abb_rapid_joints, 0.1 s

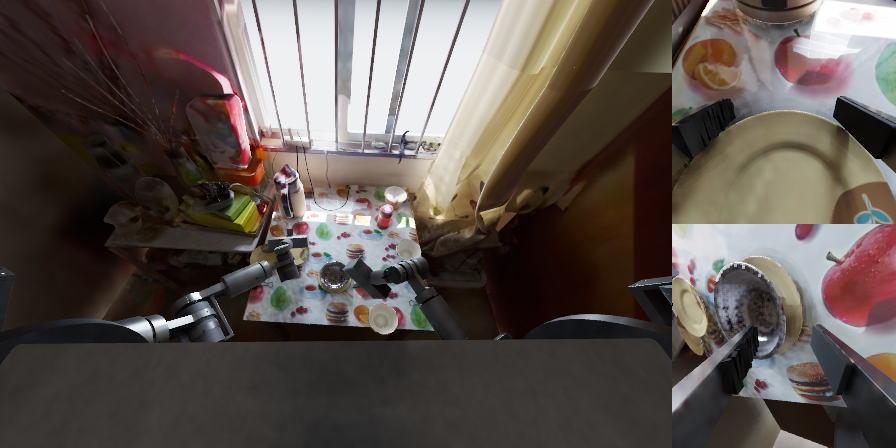R joints 103 -95 -97 -74 6 66 58, 426 -65 76, 28 40 -87, -51 -71 -49, 45. L joints 59 97 -52 -31 33 48 -77, 670 205 27, 64 5 -76, 7 -100 0, 90. Torso joints 225. Base. Camera 62 2 976, 59 -1 -81, -1 -100 0
T_ROB_R: MoveAbsJ [103.1,-94.7,-96.9,-73.8,5.8,65.5,57.6], vmax, fine, tool0;
T_ROB_R: g_MoveTo 45.4;
T_ROB_L: MoveAbsJ [58.6,96.9,-52.4,-30.7,33.1,48.0,-76.7], vmax, fine, tool0;
T_ROB_L: g_MoveTo 89.7;
Set_torso [224.6];
Set_base [0.0,0.0,0.0];

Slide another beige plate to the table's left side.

T_ROB_R: g_MoveTo 45.0;
T_ROB_L: MoveAbsJ [59.0,96.8,-52.3,-31.9,33.0,47.9,-75.5], vmax, fine, tool0;
T_ROB_L: g_MoveTo 89.8;
